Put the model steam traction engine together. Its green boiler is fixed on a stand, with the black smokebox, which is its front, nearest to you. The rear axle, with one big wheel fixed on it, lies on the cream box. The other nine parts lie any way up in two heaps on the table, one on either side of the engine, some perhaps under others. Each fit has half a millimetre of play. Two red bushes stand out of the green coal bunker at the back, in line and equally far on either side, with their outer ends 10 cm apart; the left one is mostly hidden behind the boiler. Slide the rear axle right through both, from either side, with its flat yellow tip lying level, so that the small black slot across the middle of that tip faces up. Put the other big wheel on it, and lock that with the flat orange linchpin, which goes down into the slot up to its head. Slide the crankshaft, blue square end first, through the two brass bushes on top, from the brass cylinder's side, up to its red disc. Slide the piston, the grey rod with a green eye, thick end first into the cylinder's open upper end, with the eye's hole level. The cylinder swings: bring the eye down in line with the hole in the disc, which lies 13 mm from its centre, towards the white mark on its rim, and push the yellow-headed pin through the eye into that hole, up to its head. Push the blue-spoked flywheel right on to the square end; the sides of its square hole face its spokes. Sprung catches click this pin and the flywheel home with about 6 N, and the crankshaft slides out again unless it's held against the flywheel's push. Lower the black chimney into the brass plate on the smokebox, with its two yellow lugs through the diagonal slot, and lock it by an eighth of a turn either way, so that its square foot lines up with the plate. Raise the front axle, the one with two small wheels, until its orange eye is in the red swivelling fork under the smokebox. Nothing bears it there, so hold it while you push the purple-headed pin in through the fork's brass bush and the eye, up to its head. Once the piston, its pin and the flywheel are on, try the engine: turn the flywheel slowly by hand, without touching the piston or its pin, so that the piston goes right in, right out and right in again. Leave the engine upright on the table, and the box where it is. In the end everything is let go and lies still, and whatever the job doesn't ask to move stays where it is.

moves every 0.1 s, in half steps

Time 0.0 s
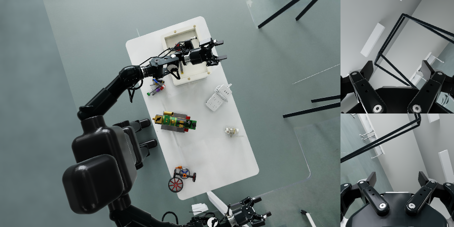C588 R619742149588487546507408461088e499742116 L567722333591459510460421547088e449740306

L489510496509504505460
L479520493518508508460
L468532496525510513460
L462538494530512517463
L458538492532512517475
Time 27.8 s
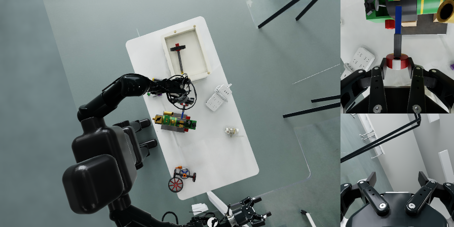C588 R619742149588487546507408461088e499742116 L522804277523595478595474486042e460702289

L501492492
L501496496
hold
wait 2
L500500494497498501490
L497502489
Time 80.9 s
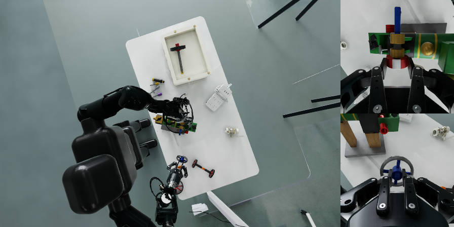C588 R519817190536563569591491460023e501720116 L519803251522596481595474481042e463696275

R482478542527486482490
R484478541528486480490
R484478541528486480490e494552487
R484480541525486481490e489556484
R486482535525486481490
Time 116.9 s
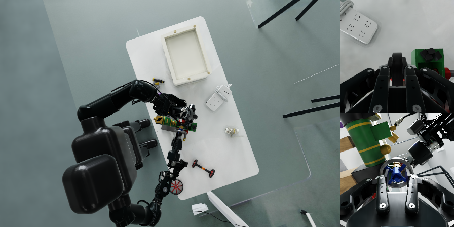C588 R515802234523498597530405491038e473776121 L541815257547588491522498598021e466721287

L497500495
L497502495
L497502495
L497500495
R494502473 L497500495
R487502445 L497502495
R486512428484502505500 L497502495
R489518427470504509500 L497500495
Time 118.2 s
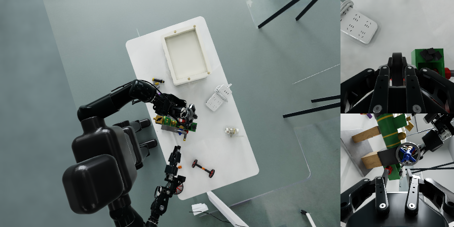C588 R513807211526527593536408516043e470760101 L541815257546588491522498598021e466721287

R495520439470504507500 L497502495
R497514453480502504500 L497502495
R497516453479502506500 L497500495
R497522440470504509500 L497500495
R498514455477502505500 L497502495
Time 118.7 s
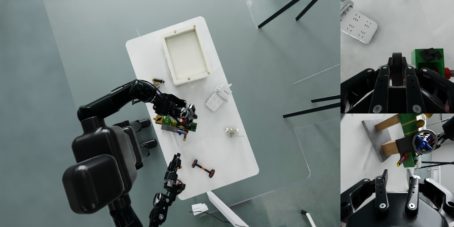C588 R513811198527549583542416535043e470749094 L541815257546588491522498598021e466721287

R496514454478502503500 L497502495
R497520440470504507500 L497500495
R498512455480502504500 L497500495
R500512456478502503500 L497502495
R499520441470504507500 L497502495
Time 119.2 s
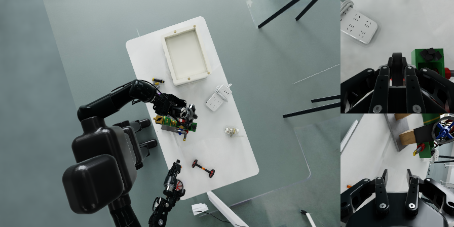C588 R512816186526567569548429551043e470741092 L541815257546588491522498598021e466721287

R501510458480502504500 L497500495
R502510456480502504500 L497500495
R498518442470504507500 L497502495
R501510458480504504500 L497502495
R499508460480502504500 L497500495
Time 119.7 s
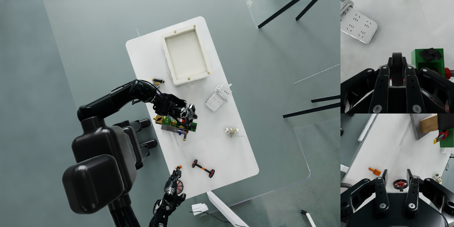C588 R512820175524580555552441562043e471735091 L541815257546588491522498598021e466721287

R497518440470504507500 L497500495
R501510460480502504500 L497502495
R501510460480502504500 L497502495
R496518442472504508500 L497500495
R501512460482502504500 L497500495
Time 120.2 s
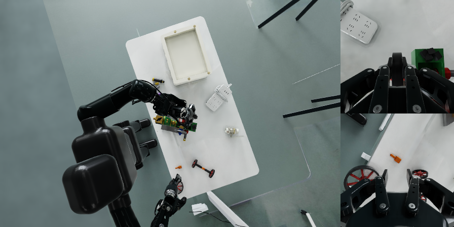C588 R511824160520592533557461572043e473732091 L541815257546588491522498598021e466721287

R501512460480502504500e518488508 L497502495
R499520439470504507500e530484512 L497502495
R511506461480502502500 L497500495
R515506463480502502500 L497500495
R502520444471504505500 L497502495
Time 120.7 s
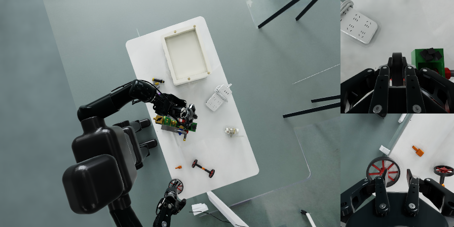C588 R508829149514598514561480577043e478729094 L541815257546588491522498598021e466721287

R522504465480502497500 L497502495
R527504484486500497500 L497500495
R509518473482502502500 L497500495
R512516477483500501500 L497502495
R513512487487500500500 L497502495
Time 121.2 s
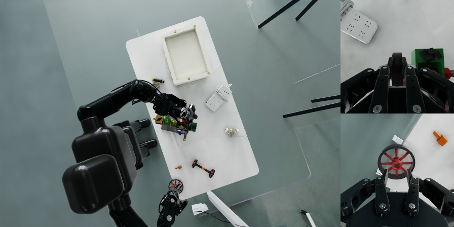C588 R510834138512599494564497577044e488725101 L541815257546588491522498598021e466721287

R508516496494500500500 L497500495
R505518504 L497500495
R500518500e519498519 L497502495
R497518497e522494522 L497502495
R509510503 L497500495
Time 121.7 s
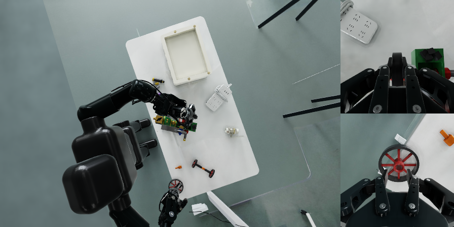C588 R510838138512599492564499577044e493725105 L541815257546588491522498598021e466721287

R507512504 L497500495
R500516500497500501500 L497502495
R496512499e515498518 L497502495
R498504499e512494515 L497500495
R507498504 L497500495
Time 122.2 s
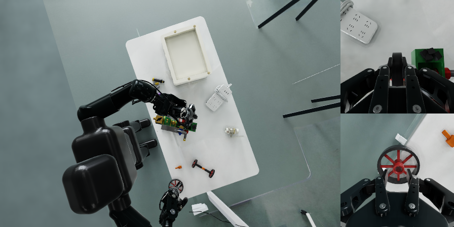C588 R510840137511599491564500577044e495725108 L541815257546588491522498598021e466721287

R506500502 L497502495
R500500500 L497502495
L497500495
L497500495
L497502495
R500506500 L497502495
R500512500501500498500 L497500495
R499514497 L497500495
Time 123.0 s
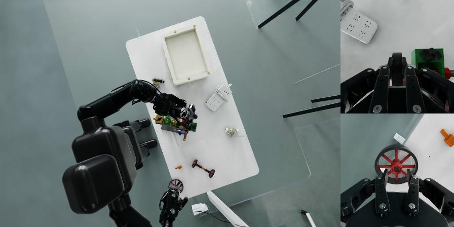C588 R511841138512599492563498577044e496726108 L541815257546588491522498598021e466721287

R497516497 L497502495
R499516497e515500520 L497502495
R499514497e516496520 L497500495
R508510503 L497500495
R506512502 L497502495
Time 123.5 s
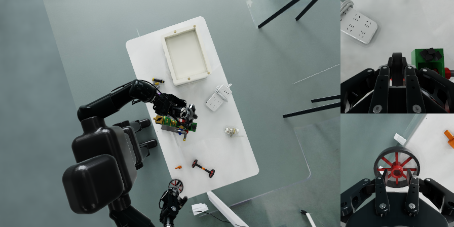C588 R511845138513599492563498577044e498727112 L541815257546588491522498598021e466721287

R499512497 L497502495
R499510497 L497500495
R501510498 L497500495
R500506500e509498511 L497502495
Re507494511 L497502495
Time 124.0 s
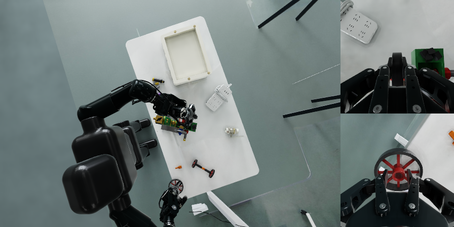C588 R510847137512599491564499577044e499728113 L541815257546588491522498598021e466721287

R504500501501500498460 L497500495
R502500501502500501460 L497500495
R499500497499502502470 L497502495
R499500497500502500472 L497502495
R498502499500500500472 L497500495
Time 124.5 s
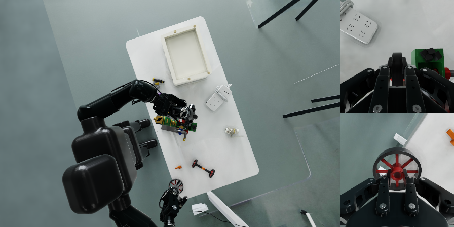C588 R511847138513599492564498577028e499727113 L541815257546588491522498598021e466721287

R498502499500500500472 L497500495
L497502495
L497502495
R500500500 L497500495
L497500495
L497502495
L497502495
R500472500 L497500495
R502446501 L497500495
R510442520517504499490 L497502495
R511454535532508500490 L497502495
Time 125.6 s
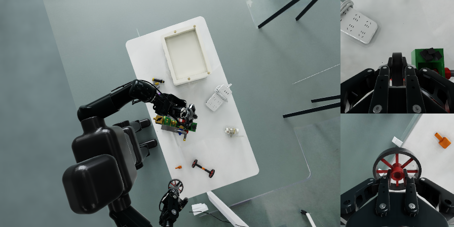C588 R510838141511599499565494576028e496721109 L541815257546588491522498598021e466721287

R514464541534512499490 L497500495
R514472547534514499490 L497500495
R513480551535512501490 L497502495
R509486547535512503490 L497502495
R512488546534512501490 L497500495
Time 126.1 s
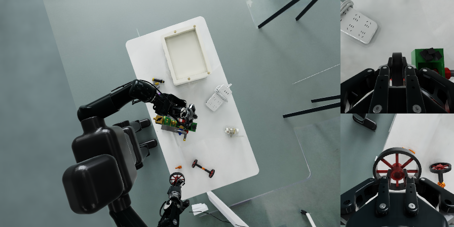C588 R513832154511595530572472563028e490719103 L541815257546588491522498598021e466721287

R511490550534512501490 L497502495
R509492549533512503490 L497502495
R509492549533510503490 L497500495
R508492551533510503490 L497500495
R508492551533510503490 L497502495
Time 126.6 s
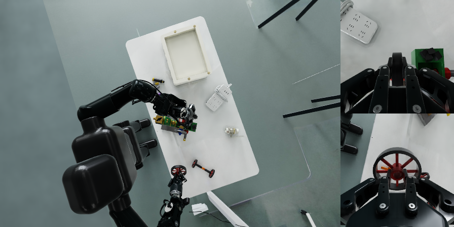C588 R515829168513581557578456544028e489723102 L541815257546588491522498598021e466721287

R507492553535510503490 L497502495
R507492553535510503490 L497500495
R506494553535510503490 L497500495
R506494553533510503490 L497502495
R506494553532510504490 L497502495
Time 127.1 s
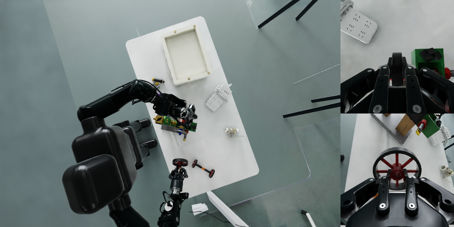C588 R518826182518560578582447521028e492732105 L541815257546588491522498598021e466721287

R505492554534510505490 L497500495
R505494554535510503490 L497500495
R502494556535510503490 L497502495
R502494556535510503490 L497502495
R502496556535508503490 L497502495
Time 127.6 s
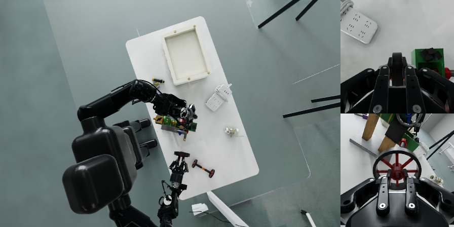C588 R520823196525532591584446496028e493746110 L541815257546588491522498598021e466721287

R499500534520504503490 L497500495
R499502529516504503490e479546506 L497500495
R506498532520506503490e473554506 L497502495
R501506528520508504490 L497502495
R498506518512504502490 L497500495
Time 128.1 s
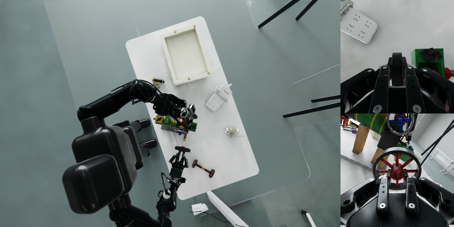C588 R521823203529518594585450484028e489757114 L541815257546588491522498598021e466721287

R501502517 L497502495
R503502516e483520501 L497502495
R505502516502502501490e480522497 L497500495
R503508509 L497500495
R501508511502502501490 L497502495
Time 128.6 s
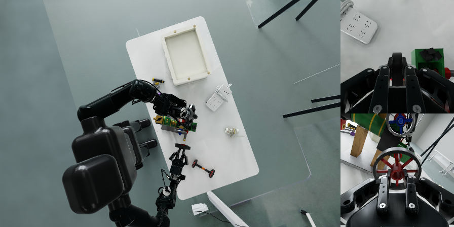C588 R521824207529515594585451482028e486762115 L541815257546588491522498598021e466721287

R506502515 L497502495
R503502511 L497500495
R503500505e489512501 L497500495
R504498501e489510496 L497502495
L497502495
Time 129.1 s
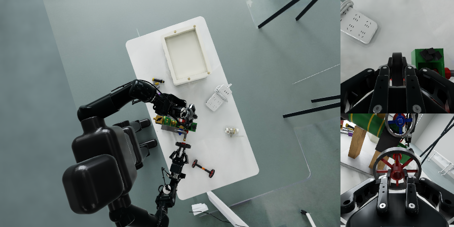C588 R522824209530514594585451481028e485764116 L541815257546588491522498598021e466721287

L497500495
L497500495
L497502495
L497502495
L497500495
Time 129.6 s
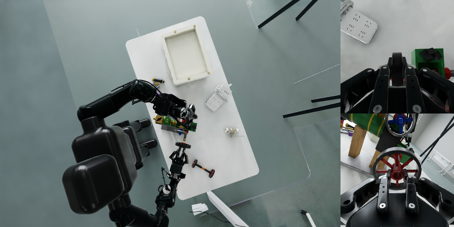C588 R522824209530514594585451481028e485764116 L541815257546588491522498598021e466721287

L497500495
L497502495
L497502495
R501500504502500501490 L497500495
R503502511 L497500495
R503502516504500499490 L497502495
R502500518 L497502495
R502498513 L497502495
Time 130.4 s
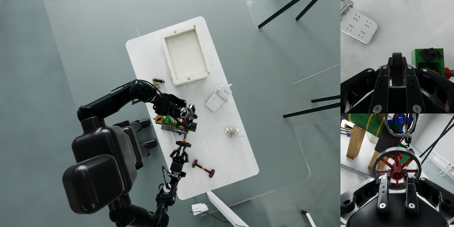C588 R523825211530513595585451480028e485766118 L541815257546588491522499598021e466721287

R501498509 L497500495
R503498505e490508499 L497500495
R501498504e488508498 L497502495
R497504501 L497502495
R496502505 L497502495
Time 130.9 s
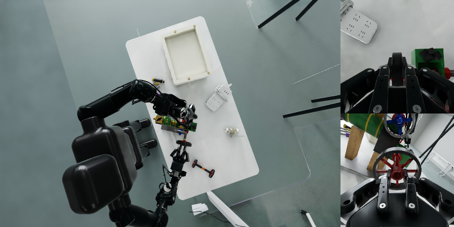C588 R523825212530513595584450480028e484767118 L541815257546588491522499598021e466721287

R498502506 L498500493
R503498505 L497500495
R503498509 L497502495
R504498514 L497502495
R501498515 L497502495
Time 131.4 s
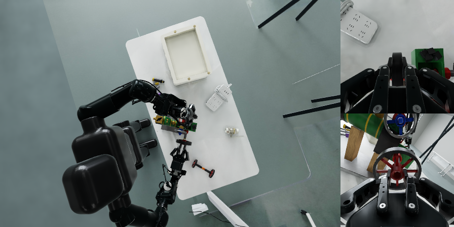C588 R523825214530513595585451480028e484767119 L541815257546588491522498598021e466721287

R504498514 L497502495
R503500516 L497502495
R504498514 L497502495
R503498509 L497502495
R502498507 L497502495
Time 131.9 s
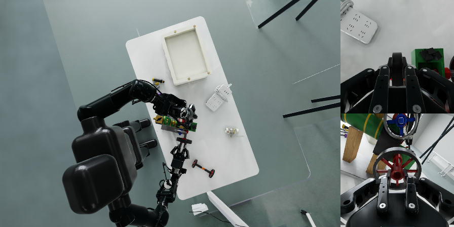C588 R524825217530513595585451480028e485768120 L541815257546588491522498598021e466721287

R503498505 L497502495
R503498505 L497502495
R503498505 L497502495
R503498505 L497502495
R503498505 L497502495
R501500504 L497502495
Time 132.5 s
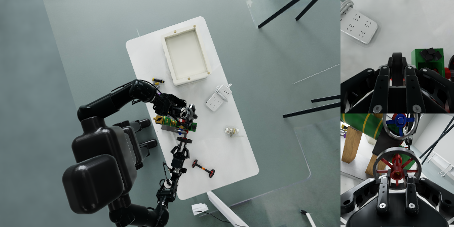C588 R524825218530512595585451480028e485768121 L541815257546588491522498598021e466721287

R503500509 L497502495
R504500514 L497502495
R503500516 L497502495
R504500514e494510506 L497502495
R503500516e494510506 L497502495
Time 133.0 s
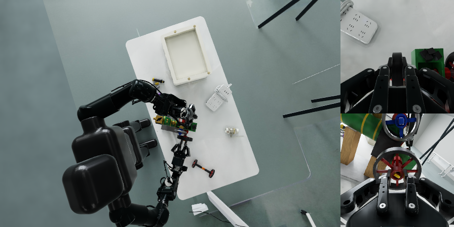C588 R525825221530512595584450480028e485769123 L541815257546588491522498598021e466721287

R503500511 L497502495
R502500513 L497502495
R503500516 L497502495
R503500516 L497502495
R503500511 L497502495
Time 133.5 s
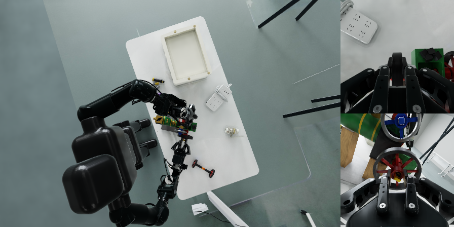C588 R525825224530512595584451479028e485770125 L541815257546588491522498598021e466721287

R501500509 L497502495
R502500507 L497502495
R501500504 L497502495
R501500504 L497502495
R501500504 L497502495
R501500504 L497502495
R500500500 L497502495
L497502495
L497502495
L497502495
R500500500500500500514 L497502495
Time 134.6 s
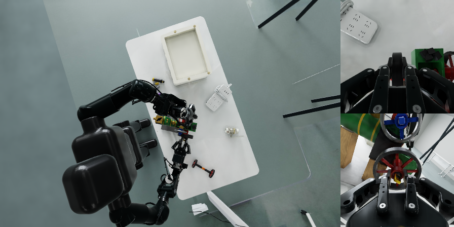C588 R526825225530512595584451480029e485771125 L541815257546588491522498598021e466721287

R500500500500500500514 L497502495
R500500500500500500512 L497502495
L497502495
L497502495
L497502495
L497502495
L497502495
L497502495
R492496474 L497502495
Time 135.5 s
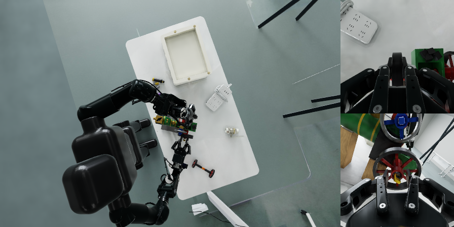C588 R525824224530512595585451480041e485770124 L541815257546588491522498598021e466721287

R484494448 L497502495
R487500443489490496500 L497502495
R490504454478478490500 L497502495
R500498462475474487500 L497502495
R504498463475474487500 L497502495
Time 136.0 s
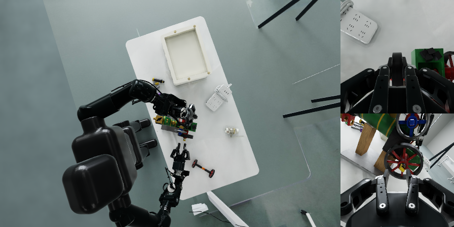C588 R521825214516525596583445501041e488762116 L541815257546588491522498598021e466721287

R504500463475474487493 L497502495
R504502463475474485493 L497502495
R503502465475474485495 L497502495
R503502465475474487500 L497502495
R504500468477474488500 L497502495
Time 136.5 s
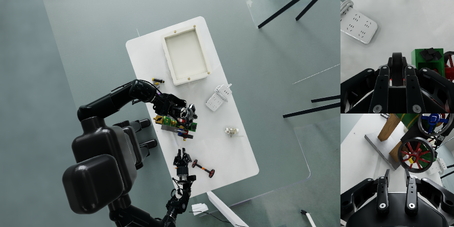C588 R520827205496546589573441534035e493751114 L541815257546588491522498598021e466721287

R504502468477474488500 L497502495
R505504466475476487500 L497502495
R508504465475474487500 L497502495
R504502468477474488500 L497500495
R506502468477474486500 L497502495
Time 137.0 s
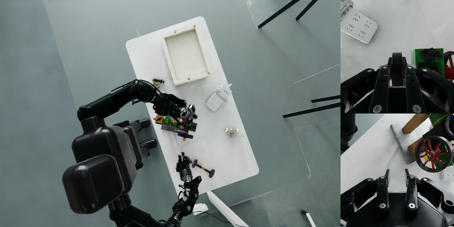C588 R519830196482566573556445563035e498744115 L541815257546588491522498598021e466721287

R504504468477474488500 L497502495
R504502470477474488500 L497502495
R504504470477474488500 L497502495
R501504471477474488500 L497502495
R499504470477472488500 L497502495
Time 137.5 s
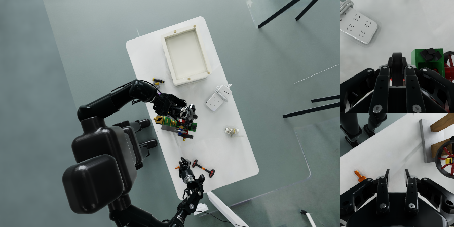C588 R519832186475582551533458585035e501738119 L541815257546588491522498598021e466721287

R499502472477472488500 L497502495
R501504473476474490500e521464530 L497502495
R501506473476474490500e523462537 L497502495
R506502477477472488500 L497502495
R501504477479472489500 L497502495
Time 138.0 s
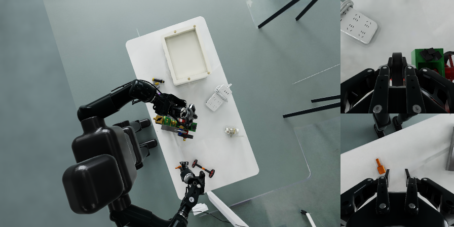C588 R519834178474593527510475596035e505732125 L541815257546588491522498598021e466721287

R500510475477472488500 L497502495
R499512472476472490500e516472546 L497502495
R499516478476472490500e519472557 L497502495
R504514487479474489500 L497502495
R499508497487482494500 L497502495
